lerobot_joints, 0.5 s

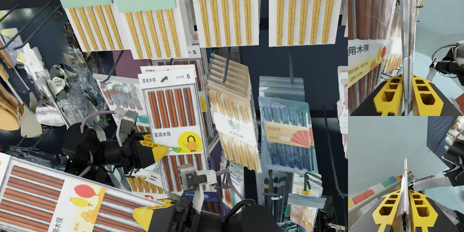R joints 63 30 37 22 -27 59, 30 1 1247, -6 90 43, 68 36 -64, 9. L joints -10 63 47 31 74 -34, 238 23 1171, 10 -99 6, -94 -7 35, 9. Camera -248 -204 1743, 69 26 -67, 19 -96 -18
{"right_j1.pos": 63.3, "right_j2.pos": 29.7, "right_j3.pos": 36.7, "right_j4.pos": 21.7, "right_j5.pos": -27.2, "right_j6.pos": 59.4, "right_grip.pos": 9, "left_j1.pos": -10.4, "left_j2.pos": 63.4, "left_j3.pos": 46.7, "left_j4.pos": 31.0, "left_j5.pos": 73.6, "left_j6.pos": -34.2, "left_grip.pos": 10}

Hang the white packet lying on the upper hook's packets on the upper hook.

{"right_j1.pos": 63.3, "right_j2.pos": 29.7, "right_j3.pos": 36.7, "right_j4.pos": 21.7, "right_j5.pos": -27.2, "right_j6.pos": 59.4, "right_grip.pos": 0, "left_j1.pos": -9.3, "left_j2.pos": 67.0, "left_j3.pos": 48.9, "left_j4.pos": 30.8, "left_j5.pos": 73.7, "left_j6.pos": -31.6, "left_grip.pos": 1}
